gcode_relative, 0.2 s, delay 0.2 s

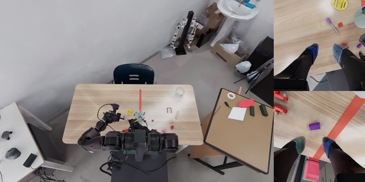R 167 38 29, 1 0 -100, 44 -90 0, 30. L 261 192 186, 41 -11 -91, -27 -96 0, 26. Camera -195 22 1337, 51 1 -86, 2 -100 0

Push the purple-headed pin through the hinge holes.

T1 G91 G1 X9.0 Y-24.6 Z15.6 A0.5 B-2.4 C-1.2 S30.6
T2 G91 G1 X3.6 Y-8.6 Z-22.3 A-0.9 B2.7 C4.4 S26.1
